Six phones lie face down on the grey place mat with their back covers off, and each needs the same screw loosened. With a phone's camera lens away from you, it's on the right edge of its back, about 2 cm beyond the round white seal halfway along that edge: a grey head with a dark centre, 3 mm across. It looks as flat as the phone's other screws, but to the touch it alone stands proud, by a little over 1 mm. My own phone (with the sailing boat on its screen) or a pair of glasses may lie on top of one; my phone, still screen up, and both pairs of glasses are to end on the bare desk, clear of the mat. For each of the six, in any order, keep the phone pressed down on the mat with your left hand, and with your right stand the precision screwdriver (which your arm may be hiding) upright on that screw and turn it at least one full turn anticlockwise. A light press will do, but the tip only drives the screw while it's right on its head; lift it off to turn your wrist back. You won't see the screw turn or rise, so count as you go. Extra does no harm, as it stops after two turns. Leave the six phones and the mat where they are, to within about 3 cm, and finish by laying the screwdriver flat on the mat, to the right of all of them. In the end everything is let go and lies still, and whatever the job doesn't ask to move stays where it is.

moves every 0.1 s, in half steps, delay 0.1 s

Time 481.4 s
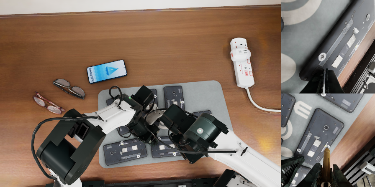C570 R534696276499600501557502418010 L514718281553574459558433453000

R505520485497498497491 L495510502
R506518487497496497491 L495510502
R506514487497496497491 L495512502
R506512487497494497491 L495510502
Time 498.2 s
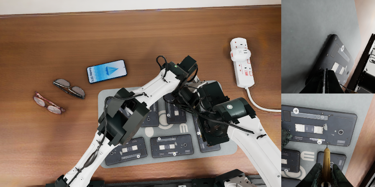C570 R554700287500600500538500407010 L556718308562562452548422461000

R501504498499352497491 L496514498
R501504498499346497491 L496514498
R501504498499342497491 L496514498
R501504498499342497491 L496514498
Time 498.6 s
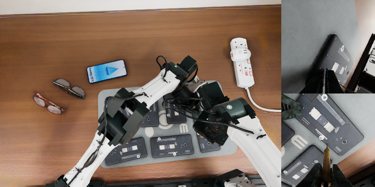C570 R554700287499600500589501454010 L556718308562562452548422461000

R503504499499340497491 L496514498
R503504499499340497491 L496514498
R503504499499340497491 L496514498
R503504499499340497491 L496514498
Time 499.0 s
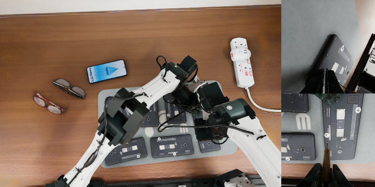C570 R554700287499600499596501528010 L556718308562562452548422461000

R503504499499340497491 L496514498
R503504499499340497491 L496514498
R503504499499340497491 L496514498
R503504499499340497491 L496514498
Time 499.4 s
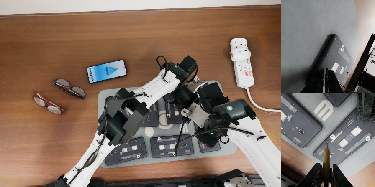C570 R554700288499600498550502586010 L556718308562562452548422461000

R502504501499342497491 L496514498
R504504502499342497491 L496514498
R504504502499342497491 L496514498
R504504502499384497491 L496514498
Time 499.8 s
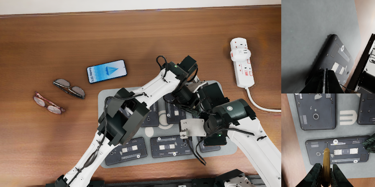C570 R554700288500600498477502597010 L556718308562562452548422461000

R504504502499428497491 L496514498
R504504502498462499491 L496514498
R504504502498480499491 L496514498
R504504502498490499491 L496514498
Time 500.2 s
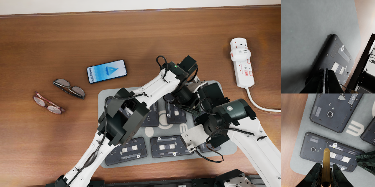C570 R554700288501600498450502587010 L556718308562562452548422461000

R502504501498494499491 L496514498
R502504501 L496516498
R504504502 L496514498
R504494502 L496514498
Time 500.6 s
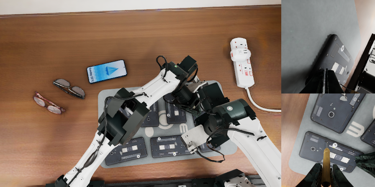C570 R554700288501600498449502586010 L556718308562562452548422461000

R504484502 L496514498
R504468502 L496514498
R502454505500502500491 L496514498
R501454513504542500491 L496514498
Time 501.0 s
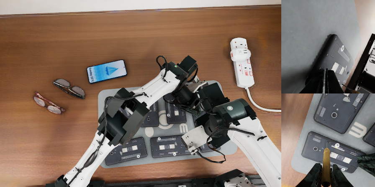C570 R554698286502600495449505586010 L556718308562562452548422461000

R498462519506580501491 L496514498
R502474516506622501491 L496514498
R504478515504646500491 L496516498
R505480513504662500491 L496514498
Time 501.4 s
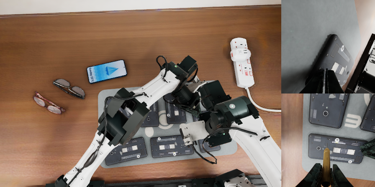C570 R554696287501600496492504600010 L556718308562562452548422461000

R507482514504670500491 L496514498
R507482514504676500491 L496514498
R507482514504678500491 L496514498
R507484514504678500491 L496514498
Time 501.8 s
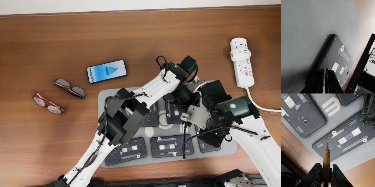C570 R555696287500600497567502574010 L556718308562562452548422461000

R507484514504678500491 L496514498
R507484514504678500491 L496514498
R507484514504678500491 L496514498
R507484514504678500491 L496514498
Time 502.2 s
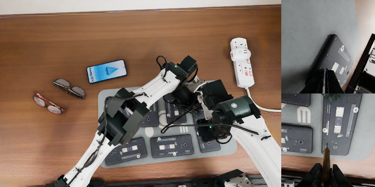C570 R556696287500600498600500499010 L556718308562562452548422461000

R507486514504678500491 L496514498
R507486514504680500491 L496514498
R507486514504680500491 L496514498
R507486514504660502491 L496514498
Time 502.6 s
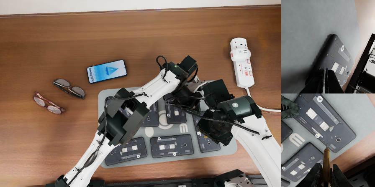C570 R556696286501600498565498424010 L556718308562562452548422461000

R507486514504642502491 L496514498
R505486513504596502491 L496514498
R503486514504558502491 L497514497
R501486513504532502491 L496514498
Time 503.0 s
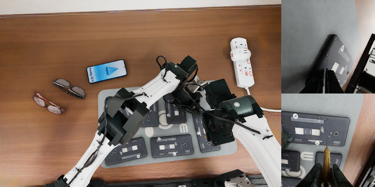C570 R556696287501600498517498402010 L556718308562562452548422461000

R503486514504518502491 L496514498
R503486514504512502491 L496514498
R503486512502508501491 L496514498
R500490511 L496514498
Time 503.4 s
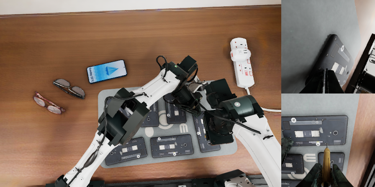C570 R556695287500600499510499400010 L556718308562562452548422461000

R496496509 L496514498
R493506501 L496514498
R490510498 L496514498
R487514494 L496514498
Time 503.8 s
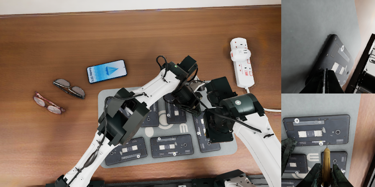C570 R556695289500600500507500400010 L556718308562562452548422461000

R484518491 L496514498
R488520488 L496514498
R494522484496496498491 L496514498
R497520486496496498491 L496514498
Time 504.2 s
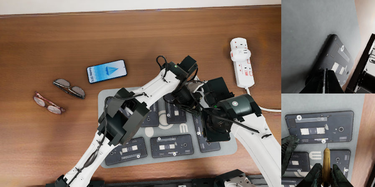C570 R554696289500600502507502400010 L556718308562562452548422461000

R497518486494496498491 L496514498
R498514488496496498491 L496514498
R498514488496496498491 L496514498
R499514487496494498491 L496514498
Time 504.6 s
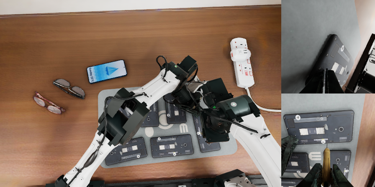C570 R554697289500600502506502400010 L556718308562562452548422461000

R499512487494494498491 L496514498
R500508491496496498491 L496514498
R500504496 L496514498
R500504496 L496514498
